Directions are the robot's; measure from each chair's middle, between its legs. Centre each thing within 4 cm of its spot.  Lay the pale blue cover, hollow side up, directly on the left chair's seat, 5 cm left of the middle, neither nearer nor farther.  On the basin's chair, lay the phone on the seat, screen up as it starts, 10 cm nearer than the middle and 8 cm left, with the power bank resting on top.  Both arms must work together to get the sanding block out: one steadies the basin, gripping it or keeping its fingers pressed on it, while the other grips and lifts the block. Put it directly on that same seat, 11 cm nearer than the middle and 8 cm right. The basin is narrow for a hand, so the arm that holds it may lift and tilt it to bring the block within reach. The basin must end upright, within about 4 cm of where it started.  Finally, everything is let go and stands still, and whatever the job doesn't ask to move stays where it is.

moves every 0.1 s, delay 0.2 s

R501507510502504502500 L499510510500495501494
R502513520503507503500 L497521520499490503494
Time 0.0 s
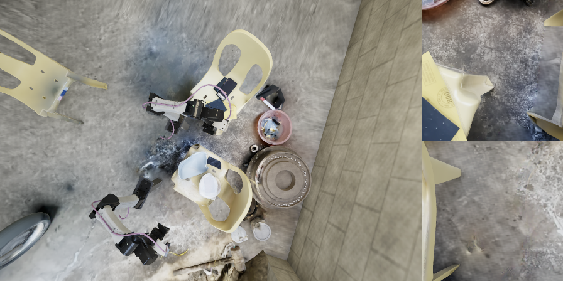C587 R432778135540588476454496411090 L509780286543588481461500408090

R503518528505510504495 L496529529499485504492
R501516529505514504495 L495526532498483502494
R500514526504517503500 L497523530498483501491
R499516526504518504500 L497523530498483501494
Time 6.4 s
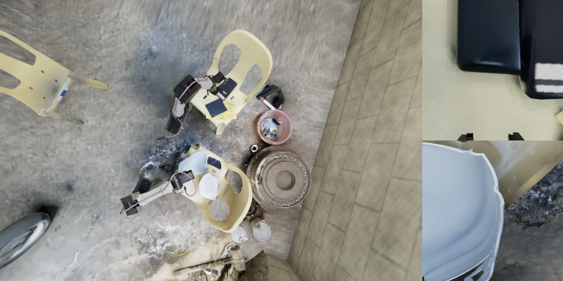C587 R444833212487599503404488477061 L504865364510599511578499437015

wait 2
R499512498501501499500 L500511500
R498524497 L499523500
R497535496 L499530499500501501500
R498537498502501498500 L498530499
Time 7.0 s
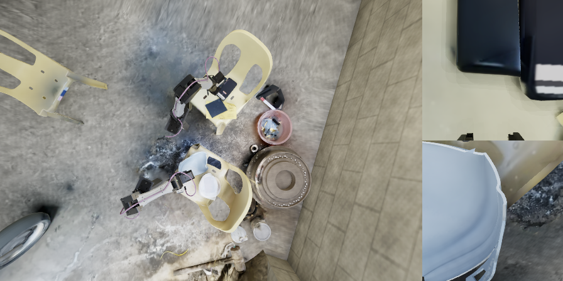C587 R443834212487599503403488477061 L505866365510599511578499437015

R503527500502501497500 L499520499
R505523502503501496500 L500513501
R506521503503501496500 L500509501
R503522502502501497500 L499509500
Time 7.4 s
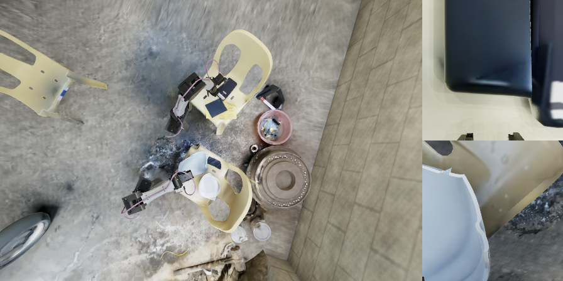C587 R441843210486599503404487477061 L504874364509599510577500437015

R502517501 L498508498
R502514502 L497507498
R502512502 L497506498
R500514501 L497506498
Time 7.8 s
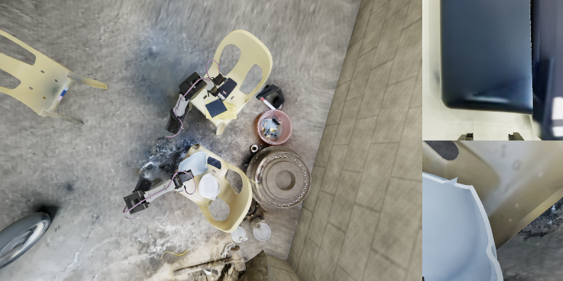C587 R442848211487599504403488477061 L505876365510599511577500436015

R499515500 L497506498
R498514501 L497506498
R499513501 L497506498
R499511501 L497505498
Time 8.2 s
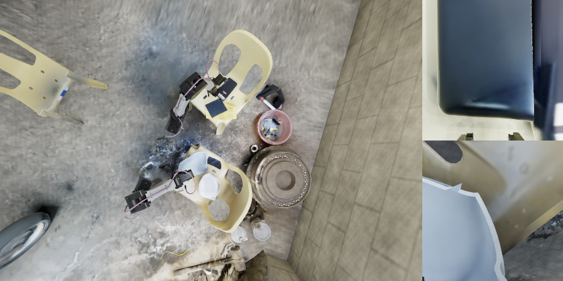C587 R442851211488599504403489477061 L505877365510599511577500436015

R499508500 L498504498
R499506500 L497503498
R499505500 L497503498
R498505500 L497503498
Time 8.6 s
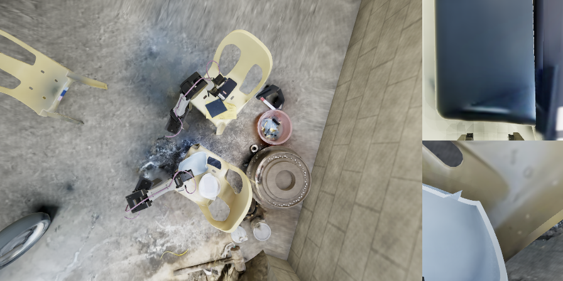C587 R442853211488599504403490477061 L505878365510599511577500436015

R498505500 L497503498
R498504500 L497503498
R499502500 L497502498
L497501498
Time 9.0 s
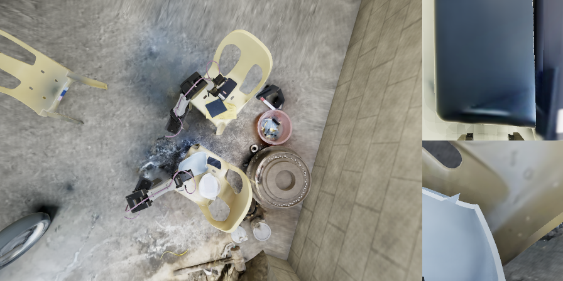C587 R442854211489599504403490477061 L505878365510599511577500436015

L498501498
hold
hold
hold
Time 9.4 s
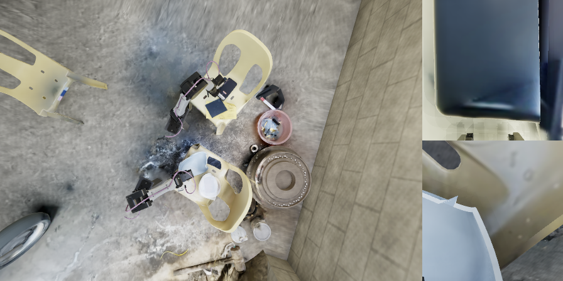C587 R442855211489599505403490478061 L504879365509599511577500436015

hold
L501499500500500499540
L501499500500500500540
L501499500500500500539
L503499498500501499519
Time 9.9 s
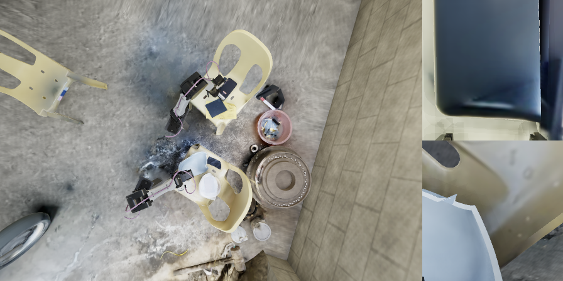C587 R441855211489599505403490478061 L504879365508599511577501436043

L504500498499501498511
L500500500500500500500
hold
hold
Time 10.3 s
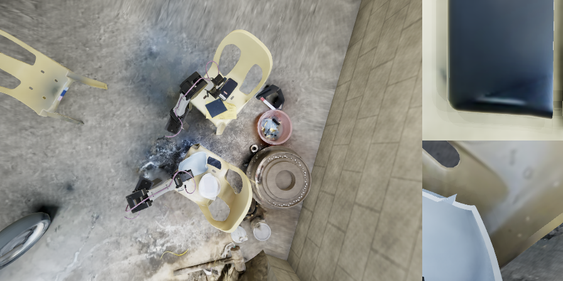C587 R441855211489599505403490478061 L503879365508599511577501437071

hold
L501492501
L501483501
L508482509502500498492
L515481516504500496492
L524482526507500493488
L527484530508500492492
L526487530508500492488
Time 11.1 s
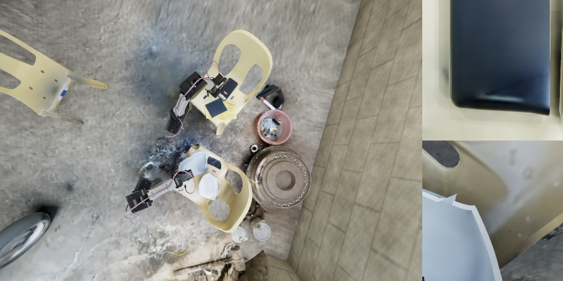C587 R441855211489599505403490478061 L504877366508599512577501436063

L523492527506500493492
L519496522505500494500
L513497516504501496500
L512496513503501496492
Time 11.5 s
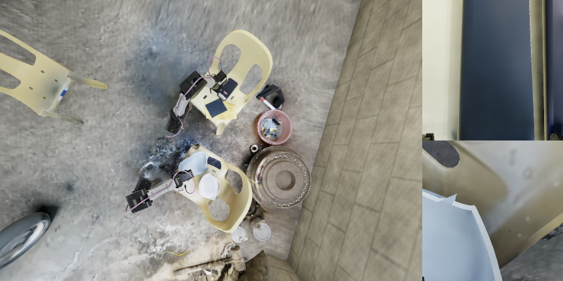C587 R441855211489599505403490478061 L511874374514597518577500437050

L513495513503501496492
L514495515503500496500
L514496515503500496500
L514496514503500496500
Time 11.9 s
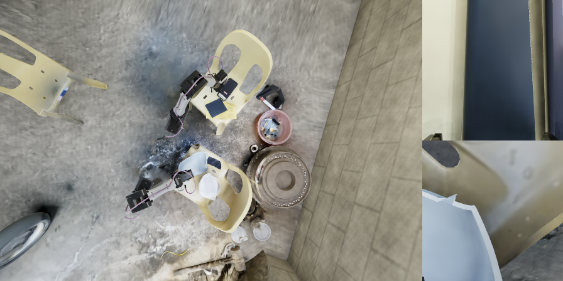C587 R441855211489599505403490478061 L513874376516597520577500436043

L513496513503500496500
L511496512503500496500
L510495510503500497500
L508496509502500497500
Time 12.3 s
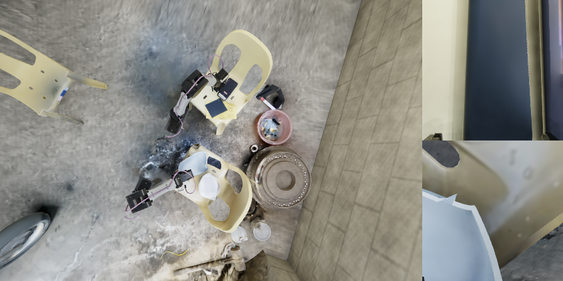C587 R441855211489599505403490478061 L515874378518596521577500436043

L508496508502500497500
L507496508502500497500
L507496507
L506496506
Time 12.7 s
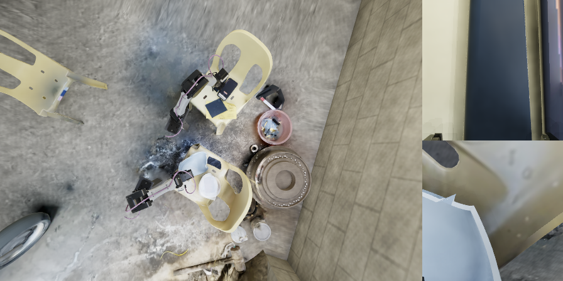C587 R441855211489599505403490478061 L515874379519596522577500436043

L504497504
L502499502
hold
hold
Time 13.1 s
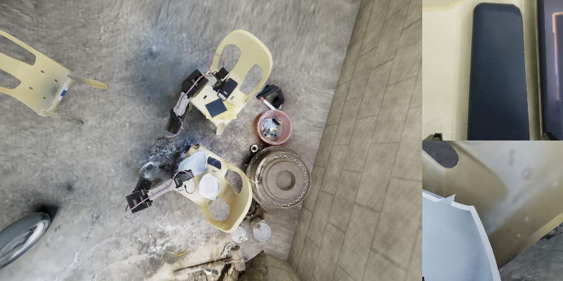C587 R441855211489599505403490478061 L517873381521595524577499436043

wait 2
L501504499
L500508499
L500510499
L500510499
L500508499
L500508499
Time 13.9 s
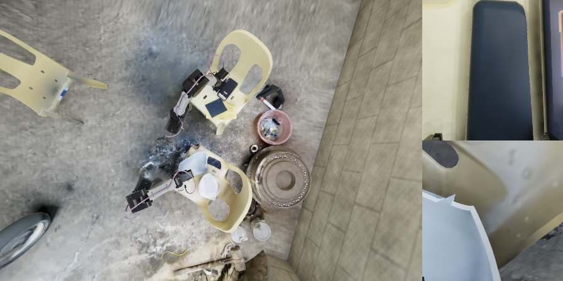C587 R441855211489599505403490478061 L517875381520595524577499436043

L500508499
L500508499
L499506498
L499503498
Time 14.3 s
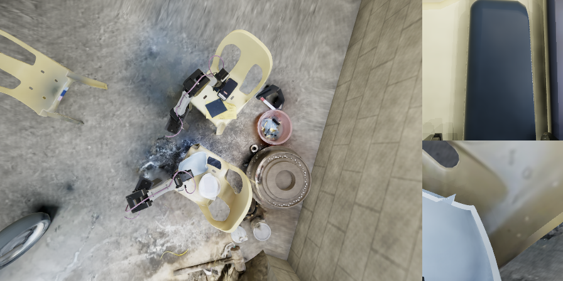C587 R441855211489599505403490478061 L517878381521595524577499436043

hold
L499501498
L499501498
L498502498
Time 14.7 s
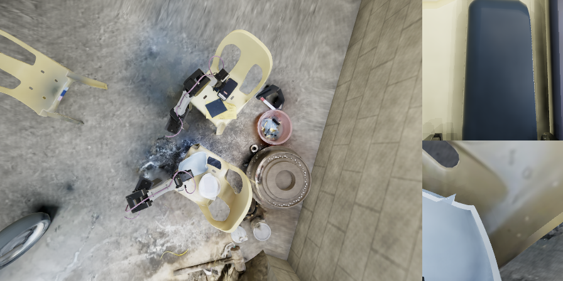C587 R441855211489599505403490478061 L517878381521595524577499436043

L498501498
L499501498
L498502498
L498502498
L498502498
L498501498
L499501498
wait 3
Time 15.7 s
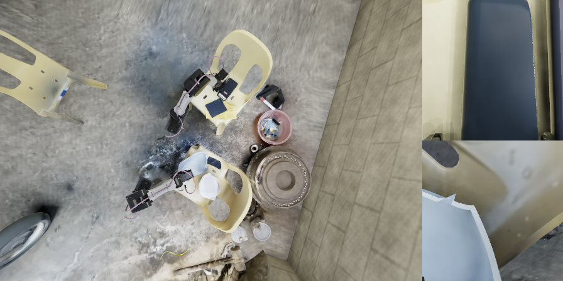C587 R441855211489599505403490478061 L517879381521595524577499436043

R500500500500500500460 L500500500500500501460
R500500500500500500460 L500500500500500501460
R500500500500500500460 L498500501500500501466
R500500500500500500478 L498500501500500501466
R501500500500500500491 L498500501500500501466
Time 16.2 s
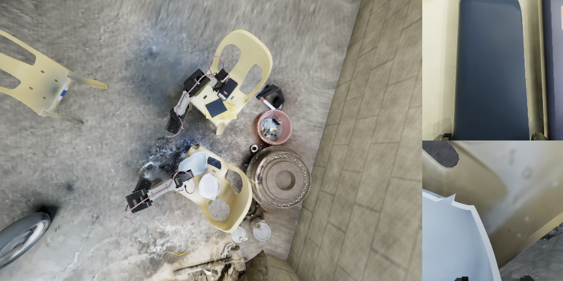C587 R441855211489599505403490478015 L517879381522595523577498436035

R502501500500501500495
R502501500500500500495
R502501500500500500495
R499486501 L499493501
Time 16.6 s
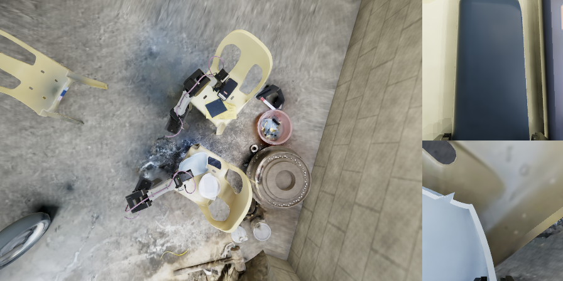C587 R441854211488599505403490477005 L517879381522595523576498436035

R496471502 L500486502
R493458502 L500479502
R496453494501496498495 L500470502
R497456485502491497495 L501460502
R496473472502485498495 L510456502503499498490
R496487463501480499495 L520455502504499495490
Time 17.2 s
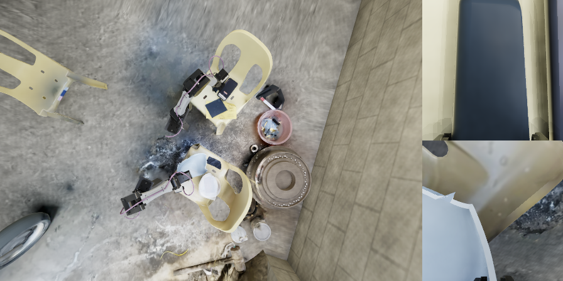C587 R439844210488599505403489477005 L515878379518596520576499436035

R498498459501476499495 L530463498505499495490
R497502460501474499495 L536471492504499494490
R499502461503472498495 L540479487504497494490
R501500462503471497495 L540483487504495493490
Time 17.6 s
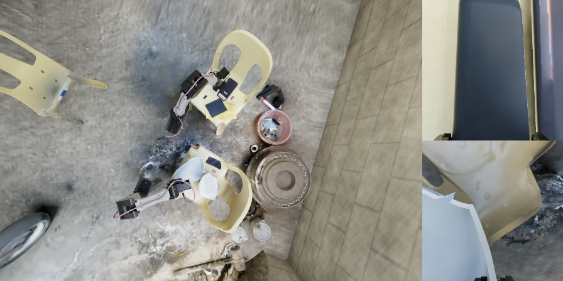C587 R438840197487599504407490464005 L517871378516596521577501436035

R502500463504471496495 L539488489505492493490
R503500464504470496495 L538494490504491494490
R504501464504470496495 L530504493503492495490
R505501463504470495495 L522510496503494495490
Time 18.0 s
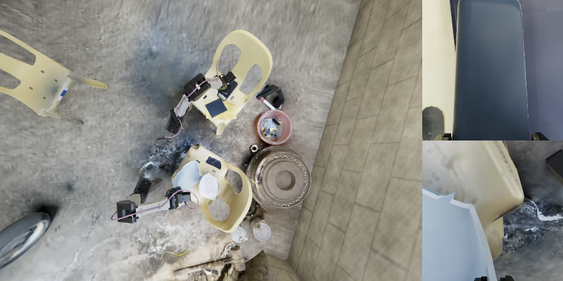C587 R436841183486599502417489446005 L527868373518595524578501437035

R506502463504471495495 L514510501503495496490
R505503463504471495495 L513507503503496495490
R505504464504470496495 L513503505503497495490
R506505464504470496495 L513501505503498494490
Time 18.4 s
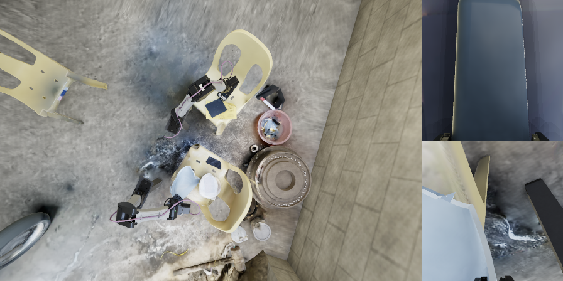C587 R435842169487599501430492429005 L531873370516596525580502440035

R507506463504470497495 L513501505503499494490
R510505463504471496495 L512502504503499495490
R512503475503477495495 L511501503502499495490
R512503479503479495496 L511500503502499496490
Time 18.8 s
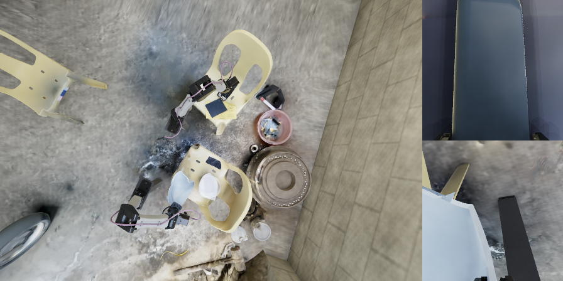C587 R433843155487599501448494415005 L531875370517595526581501441035

R510503482503481496495 L510500503502499496490
R510503481504482497496 L510499502502499496490
R509503482504485497496 L510499503502499496490
R509502490503489497495 L510499503502499496540
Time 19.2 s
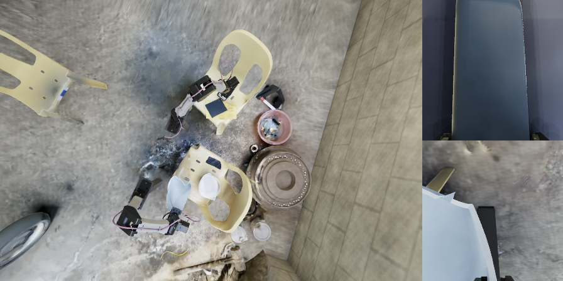C587 R434844147488599499463495407005 L531875370517595526581501441035

R508501498503492497496 L510499503502499496540
R507501502503494497495 L509499502502499496540
R507501503503496498496 L505497500501500498518
R507501503503497498496 L502496499500500499513
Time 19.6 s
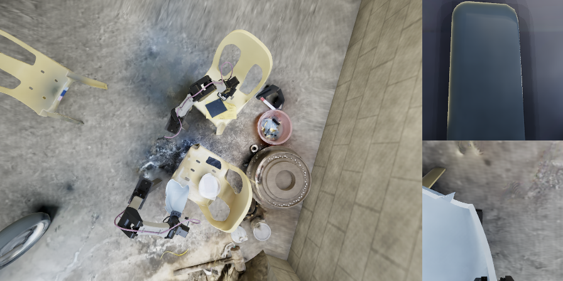C587 R434844143489599499470496405005 L533876371519594527582500442074

R507501503503498498496 L500497499499500500506
R507501503503498498496 L499497499
R506501503503499498496 L499497499
R504500503 L499497499
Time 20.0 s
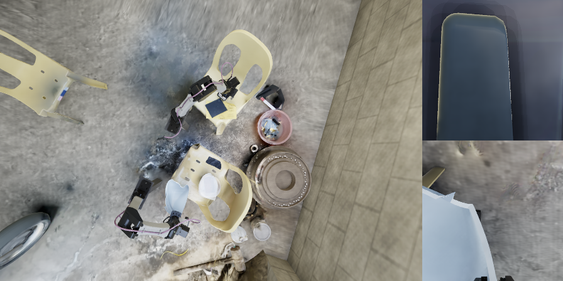C587 R434844142489599499472496404005 L534876371521594528582499442089

R502500502 L496496501497501499500
L494495503495501496500
L494493504494501495500
L492492505493501494500
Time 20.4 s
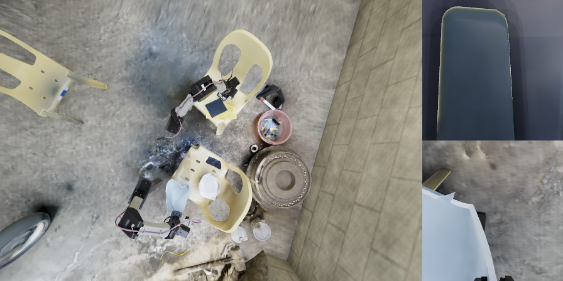C587 R436844143491600501473499404005 L534876371520594527582499442089

L492490504493501493500
L493490502493502493500
L495491501495503494500
L498493499497503495500
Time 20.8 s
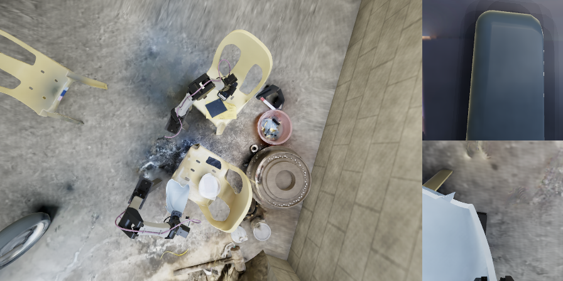C587 R436844143491600502473499404005 L531875373524595521583492444089

L499494498498503497500
L501494498499503497500
L501493499500502497500
L500493500500502498500
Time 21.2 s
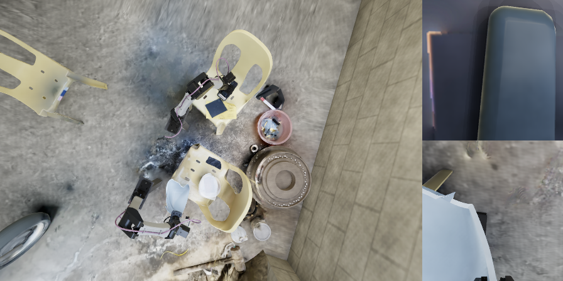C587 R436844143491600502473499404005 L530875373526595518582488444089

L500494501
L500496501
hold
hold
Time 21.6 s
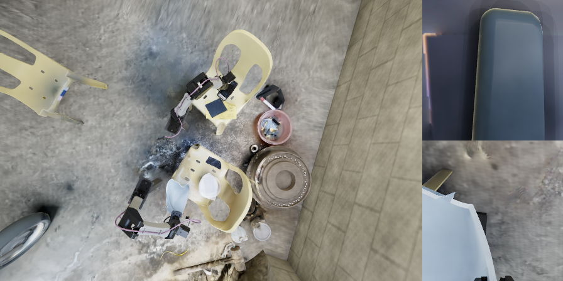C587 R436845143491600502473499404005 L531873373528594517581486443089

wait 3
L501505501
L501510501
L501516501
L500522500
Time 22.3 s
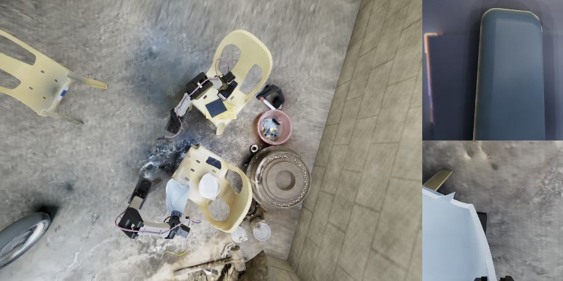C587 R436844143491600502473499404005 L531873373529594517581486443089

L497524498
L495523496498499502500
L495518495498499502500
L499515493498499502500
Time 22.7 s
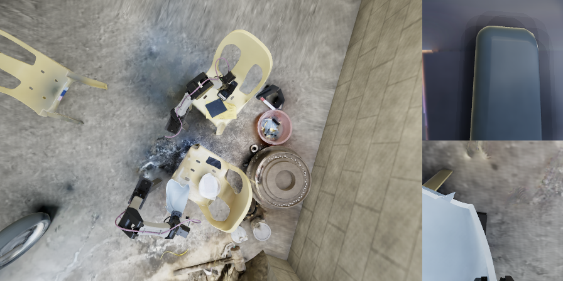C587 R436844143491600502473499404005 L532874374531593519580485442089

L502514491498499503500
L502514491498500503500
L502515492500499506500
L504516491502499509500
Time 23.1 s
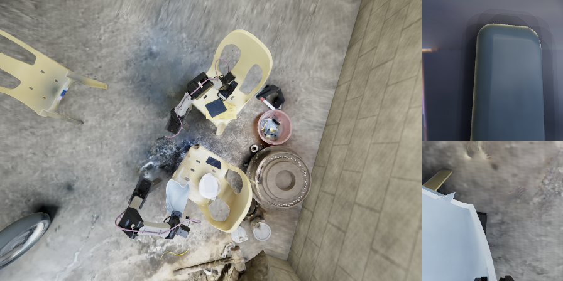C587 R436845143491600502473499404005 L532875374531593519580485442089

L503516492502499509500
L499517494504498511500
L494519497505497513500
L491519500504497512500
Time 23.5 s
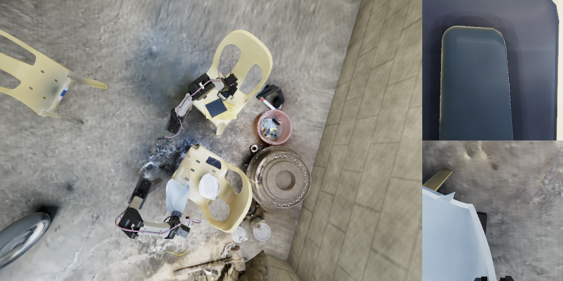C587 R436845143491600502473499404005 L535875372529593521580488441089

L490517500502498509500
L490515500501498507500
L492515499500498506500
L493515498500498505500
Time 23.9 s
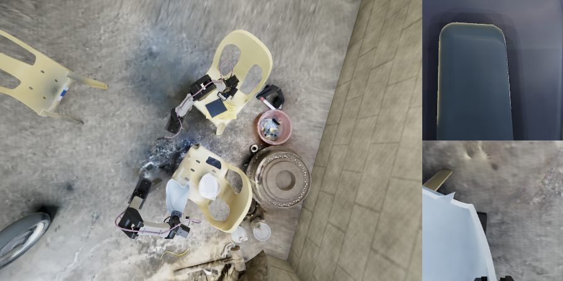C587 R436845143491600502473499404005 L535876372524594525581495441089

L493515498499498505500
L493514498499499505500
L494513498499499504500
L494512497499499504500
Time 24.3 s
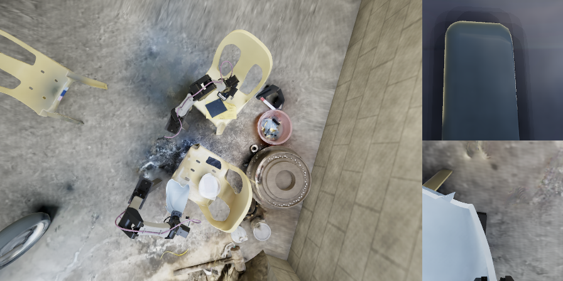C587 R436845143491600502473499404005 L534876373522594526581497441089

L495512496498499503500
L495511495498499502500
L495511495497500501500
L495511495497500501500
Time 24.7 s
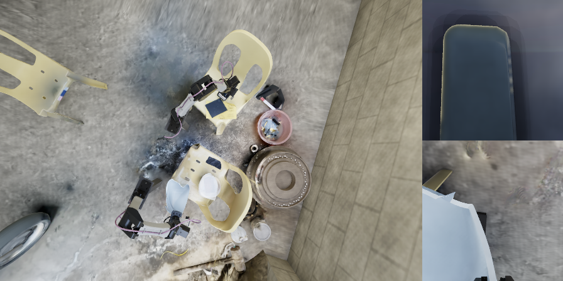C587 R436845143491600502473499404005 L534877373520594528581500442089

L493501496495500499500
L492491497494500497500
L489488500491500493500
L486484502488500489500
L488486502490501491500
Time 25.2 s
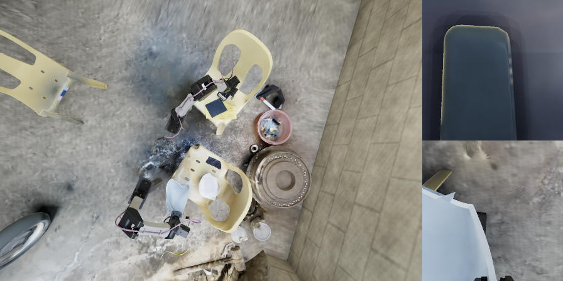C587 R436845143491600502473499404005 L534877373521594526581498442089

L497483501495502492500
L505482499499503494500
L508482498500503495500
L508481499501503495500
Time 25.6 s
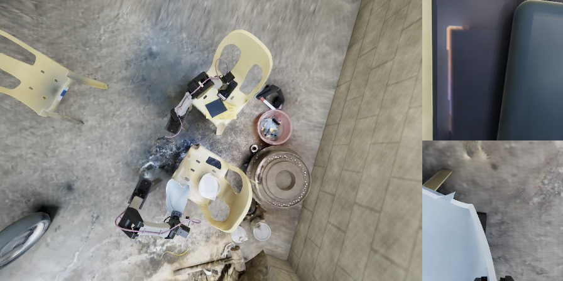C587 R436845143491600502473499404005 L528877374524595518583489446089

L508481499501503495500
L507483500501503496500
L506489500501502497500
L502496499
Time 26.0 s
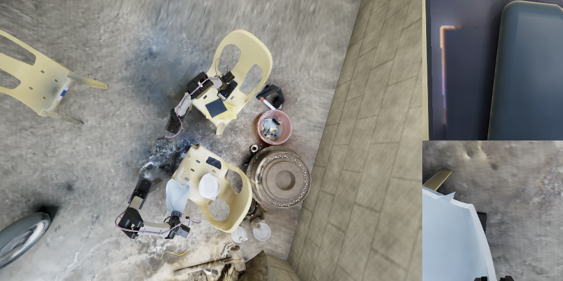C587 R436845143491600502473499404005 L529875374527595517582487445089

hold
L499502499
hold
hold
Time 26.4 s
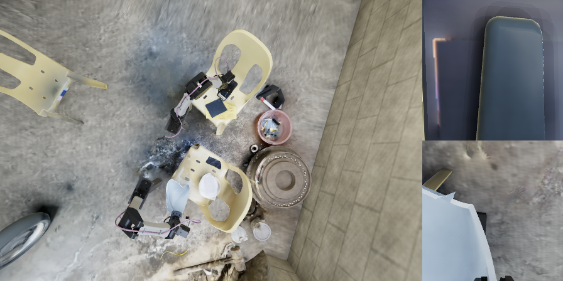C587 R436845143491600502473499404005 L530873374529594517581486443089

hold
L500507500
L500513500500501500500
L500519500
L500524499
L498525498
L497521497
L498515497
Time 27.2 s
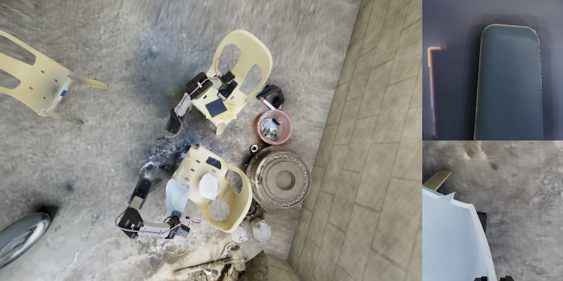C587 R436845143491600502473499404005 L531874374530593518580485442089

L502511495
L504511493
L503511494
L503512495501499505500
